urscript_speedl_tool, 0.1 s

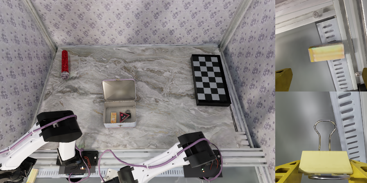R -53 899 57, -8 100 3, 27 -1 96, 51. L -499 871 88, -20 98 4, 25 1 97, 84. Camera 952, -1 86 51, 100 1 0

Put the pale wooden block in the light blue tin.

speedl(in_tool([0.064, 0.104, -0.022, -0.01, 0.06, 0.46]), a=5) # right
rq_move(135) # right
speedl(in_tool([-0.003, -0.011, 0.089, 0.05, 0.00, -0.23]), a=5) # left
rq_move(20) # left
